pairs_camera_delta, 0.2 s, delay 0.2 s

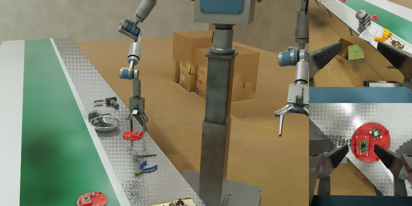R -102 172 1996, 0 94 34, -96 -10 27, 72. L 500 127 1175, -27 88 -40, -92 -11 37, 92. Base. Camera 875, 0 -94 -34

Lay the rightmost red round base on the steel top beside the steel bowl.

R: position x=+0 y=-22 z=-7 grip=+21 | L: position x=+0 y=+0 z=+0 rotation rx=+0.0 ry=+0.1 rz=+0.0 | base forward=+0 left=+0 turn_left=+0.0
